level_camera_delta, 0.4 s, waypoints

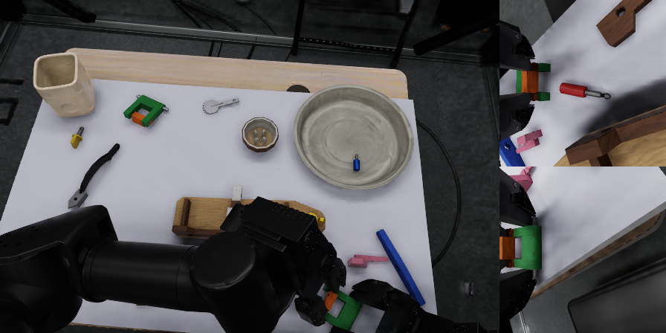R 161 727 53, -42 87 27, -54 0 -84, 55. L 131 702 72, 38 89 -26, 54 1 84, 30. Camera 759, 0 91 41, 100 0 0

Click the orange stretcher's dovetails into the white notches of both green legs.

R500500500500500500458 L500505500500500500470
